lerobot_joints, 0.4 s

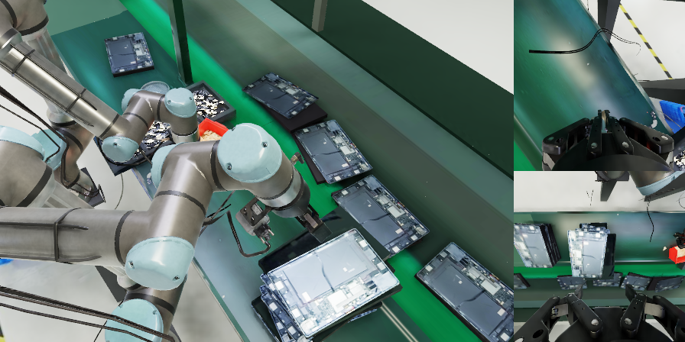R joints 45 -126 111 -95 -71 -42, 375 -366 408, 45 1 -89, 0 100 1, 87. L joints 41 -93 135 -133 -90 -104, 342 106 64, 0 0 -100, -82 57 0, 9. Camera 34 -684 1096, 36 52 -77, 83 -56 1
{"right_j1.pos": 44.9, "right_j2.pos": -125.6, "right_j3.pos": 111.4, "right_j4.pos": -95.3, "right_j5.pos": -70.9, "right_j6.pos": -41.8, "right_grip.pos": 99, "left_j1.pos": 40.8, "left_j2.pos": -92.5, "left_j3.pos": 135.1, "left_j4.pos": -132.6, "left_j5.pos": -90.2, "left_j6.pos": -104.2, "left_grip.pos": 10}

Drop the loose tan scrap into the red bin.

{"right_j1.pos": 44.9, "right_j2.pos": -125.6, "right_j3.pos": 111.4, "right_j4.pos": -95.3, "right_j5.pos": -70.9, "right_j6.pos": -41.8, "right_grip.pos": 99, "left_j1.pos": 45.6, "left_j2.pos": -95.2, "left_j3.pos": 130.5, "left_j4.pos": -125.3, "left_j5.pos": -90.2, "left_j6.pos": -99.3, "left_grip.pos": 0}
